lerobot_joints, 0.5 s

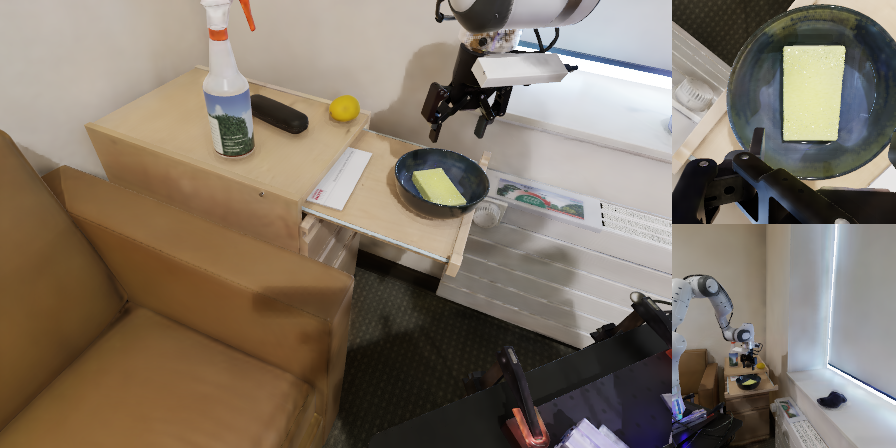R joints 0 24 -3 -124 3 148 -1, 563 -23 110, 0 0 -100, 10 99 0, 90. Camera 72 415 476, 66 -29 -70, -34 -94 6
{"j1.pos": 0.4, "j2.pos": 24.2, "j3.pos": -2.7, "j4.pos": -124.3, "j5.pos": 2.6, "j6.pos": 148.3, "j7.pos": -0.7, "grip.pos": 100}

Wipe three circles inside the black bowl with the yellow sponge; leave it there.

{"done": true}
